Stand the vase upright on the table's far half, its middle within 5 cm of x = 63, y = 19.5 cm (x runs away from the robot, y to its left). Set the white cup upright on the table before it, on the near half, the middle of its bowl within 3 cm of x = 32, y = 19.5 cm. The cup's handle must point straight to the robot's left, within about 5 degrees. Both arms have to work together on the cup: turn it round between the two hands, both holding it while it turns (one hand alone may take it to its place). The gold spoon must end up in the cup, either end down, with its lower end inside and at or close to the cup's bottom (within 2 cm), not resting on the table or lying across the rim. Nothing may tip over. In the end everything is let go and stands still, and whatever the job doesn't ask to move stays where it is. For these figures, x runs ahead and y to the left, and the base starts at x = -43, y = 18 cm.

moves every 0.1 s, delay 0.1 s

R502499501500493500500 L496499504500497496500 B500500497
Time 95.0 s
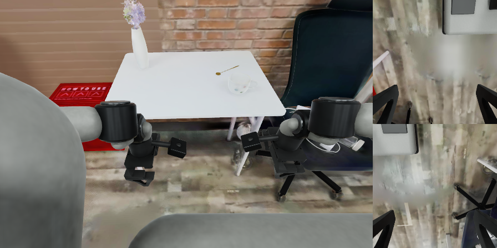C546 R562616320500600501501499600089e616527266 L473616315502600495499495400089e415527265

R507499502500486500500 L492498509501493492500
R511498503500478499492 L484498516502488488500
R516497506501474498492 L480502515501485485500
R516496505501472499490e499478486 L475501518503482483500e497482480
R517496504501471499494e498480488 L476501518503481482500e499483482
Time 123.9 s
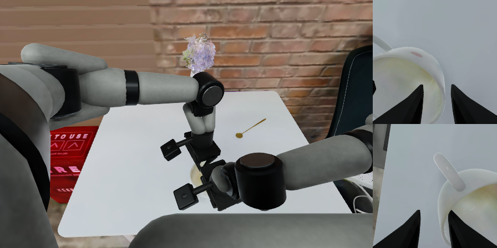C546 R517622299495599512464487592031e594546290 L509621321496599486464512592031e450536301

hold
R501499501500496500500 L499500498499496499500
R502499502500492500500 L498500498499492499500
R506499502500488499500 L495500499500488500500e499481497
R510501501499486498500 L492499501501484501500e499475496
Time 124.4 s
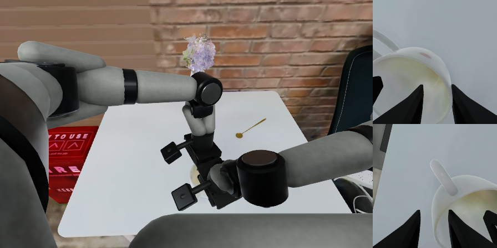C546 R515621299491599512453485587031e596542289 L510622319500599483456515588031e449534300

R512501505500485498500 L490497502502483502500
R512500507501484499500 L491498502502482501500
R512500506500483499500 L490500498501481501500
R512500506500483498500e504469491 L490499498501481501500
R509501505500490498500e499477496 L493498501501489501500
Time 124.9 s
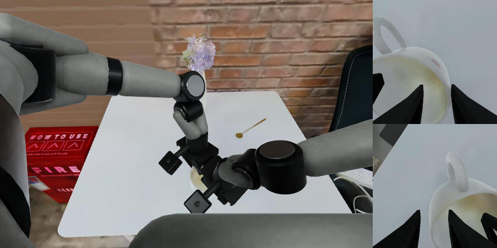C546 R519621301489599509429485568031e600530285 L506622317504599484430514570031e446526298

R507500505501491499500 L494498500501490501500
R504500504500488500500 L495499497501487501500
R506500504500489500500 L494499496500488501500
R508500506500491499500 L494499498501489501500
R506500505500490499500 L496498498501489500500
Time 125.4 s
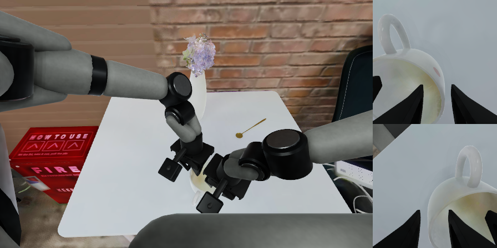C546 R520621302487599507417485554031e600523283 L505622316507599486418514556031e443523295

R506500506500489499500 L495498496500488501500
R506500504500493499500e497490499 L495499499501492501500
R505499505501493499500e497490499 L496499498501492501500
R503499504500491500500 L497499497500490500500
R502501502499489500500 L495499496500488501500
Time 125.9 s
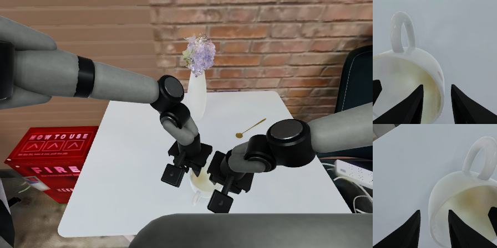C546 R523621305487599505410486542031e599520281 L504621315509599487411514543031e440521292

R502500504500492500500 L496499498501492501500
R501499506501492501500 L497499497501492501500
R499498506501490501500 L497499496500489501500
R501499507501489500500 L495499495500488501500
R500498506501490500500 L496499497500490501500
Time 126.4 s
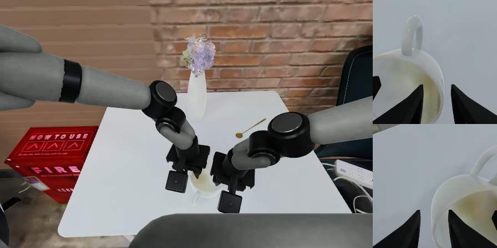C546 R524622306487599502404487526031e599518281 L503621313511599488405514526031e437520289

R499498505500492501500 L497499497500491501500
R499498503500495501500 L498499498500495501500
R499499502 L497499499
L497499500
L497499500
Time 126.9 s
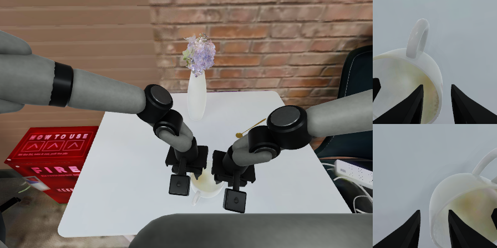C546 R524622307486599501402486516031e598518282 L503621312512599489402514517031e435519287

L498499500
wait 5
R502499505495500501500 L500500503
R505499509490499501500 L501500507
R504499510494500501469 L501499505500500500468
R501501499497500500469 L501500502500500500468
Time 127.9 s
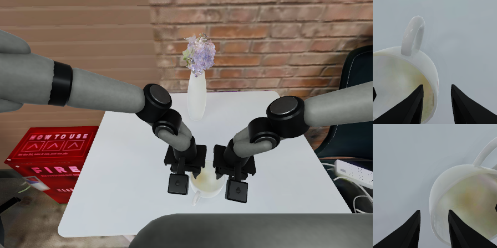C546 R526621312485599496402486516018e598518283 L501622313511599490402513516019e436519287

R499501494498500500482 L502499500500501499482
R502502497499501499494 L501500501500500499494
R502502498499501499494 L500500501500500499494
R502502497499501499494 L500500500500500500494
R502502496499505499494 L500500501500504500494
R501502494499508499494 L500500503500507500494
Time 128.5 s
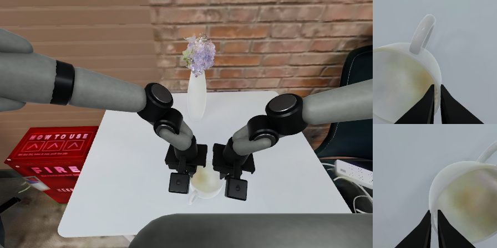C546 R524621310484599495402485516007e598518283 L502621313510599490403512519006e437519288

R501502492499513500494 L502500505499513499494
R502501490499517500494 L503499507500516499494
R502502489499520499494 L505499507500518499494
R500501489499520499494 L506500507499518499494
R499501490499520500494 L507500508499518499494
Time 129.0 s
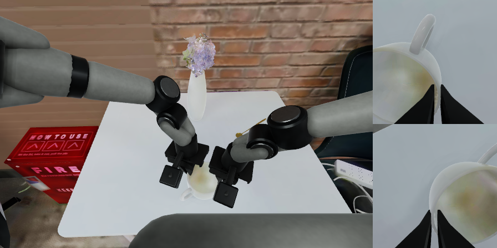C546 R522621307483599499411485542006e599519282 L502621316506599487412511546006e440520292

R499501490499519500494 L508500506499517498494
R501502493499512500495 L506500503500510499494
R500502493499511500495 L506500503499509499494
R499501493499514500495 L505500505500512499494
R500502493499513500495 L505500504499511499494
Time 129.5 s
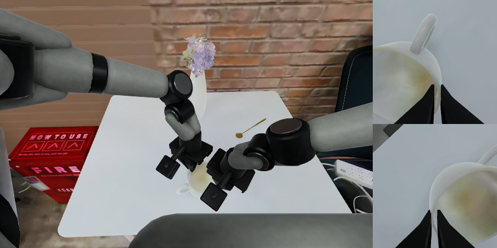C546 R521621304483599503422485561006e600521281 L504621318504599487424512564007e444523296

R497501493499511500495 L505500502499509499494
R497501493500511500495 L505500503499510499494
R498501494499511500495 L504500502499510499494
R498501495499508500495 L503500502499507499494
R498501495499509500495e494502506 L503500502499507500494
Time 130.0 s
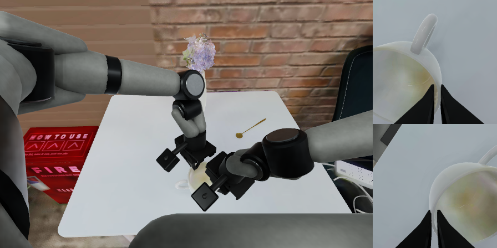C546 R520621303483598506436484575006e600525283 L506621319501599486438512578007e447527298

R498501494499510500495e493503508 L504500501499508500494
R499501494499510499495 L506500501499509499494
R499501494499509499495 L505500501499508499494
R498501494499509499495 L504500500499508499494
R497501494499510500495 L504500500499509499494e508498503
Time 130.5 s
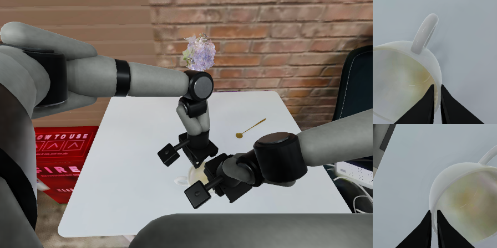C546 R519621302485598509449484585006e598528286 L507621321499599486451512586007e449530300

R497501494499510500495 L504500500499509500494e510495503
R498501494499507500495e495505506 L503499501499506501494
R498501495499506500495e494503506 L502499501500505500494
R498501496499506499495 L502500502500506500494
R499501496499504499495 L502499501500505500494
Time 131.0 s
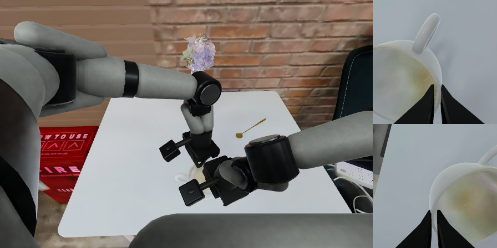C546 R516622303485598511461484591006e596533291 L507622323498599486461513591007e450531303

R500501496 L502500499e504495501
R500501496 L502500499e503495500
R500501496
R501501496
R501501496
